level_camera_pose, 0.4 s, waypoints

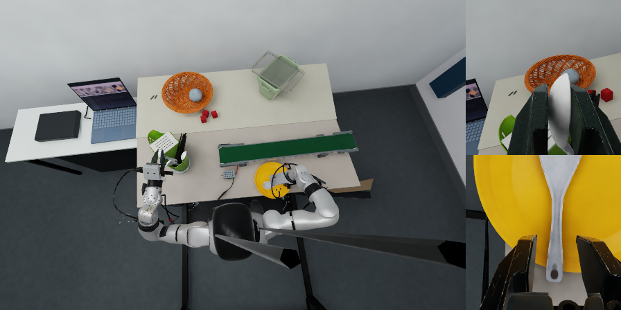R 237 926 156, -8 100 -3, -19 2 98, 29. L -280 663 220, 2 4 100, 98 19 -3, 12. Camera 987, -1 95 30, 100 1 0
R559732289492600497481502598029 L430666305502504600598519497012

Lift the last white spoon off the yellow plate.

R559741289492600496481502598030 L431679313502507600598519497000
